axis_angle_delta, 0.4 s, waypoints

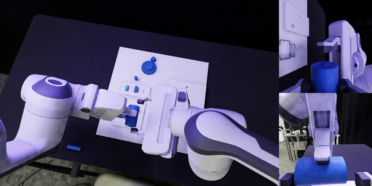R 447 -13 194, -2 95 -31, 100 1 -1, 77. L 443 10 200, 3 -95 -31, 0 -31 95, 33. Camera 305 -50 807, 33 7 -94, 22 -98 0

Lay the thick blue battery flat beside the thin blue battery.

right position: 0.0 -4.2 1.4; rotation: 0.59 -0.80 0.15 0.4; gripper: 7.8
left position: 0.2 1.4 0.0; rotation: 0.55 0.24 -0.80 0.6; gripper: 1.1
